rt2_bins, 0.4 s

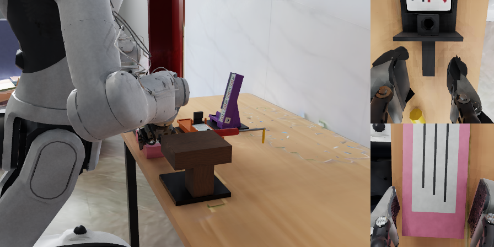R 203 -5 25, 0 61 -79, 100 -1 0, 77. L 213 308 26, -1 -38 -93, -100 4 -1, 37. Camera -75 -1043 442, 33 89 -31, 94 -34 0

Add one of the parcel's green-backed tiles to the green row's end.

0 128 127 128 129 128 128 86 127 128 128 127 130 128 163
